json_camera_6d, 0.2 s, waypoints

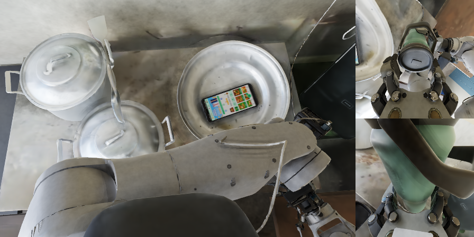R 307 134 712, -49 -78 40, 79 -59 -18, 90. L 265 111 597, 37 22 90, 62 67 -42, 80. Camera 837, 0 -32 -95
{"right": {"position": [0.307, 0.134, 0.712], "rotation": [-0.372, -0.225, -0.900, 0.789, -0.588, -0.179], "gripper": 0.090}, "left": {"position": [0.265, 0.111, 0.597], "rotation": [0.694, -0.711, -0.110, 0.617, 0.666, -0.419], "gripper": 0.080}}

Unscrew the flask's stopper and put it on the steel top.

{"right": {"position": [0.307, 0.134, 0.712], "rotation": [-0.372, -0.224, -0.901, 0.789, -0.587, -0.180], "gripper": 0.049}, "left": {"position": [0.264, 0.111, 0.594], "rotation": [0.683, -0.723, -0.102, 0.626, 0.652, -0.428], "gripper": 0.040}}
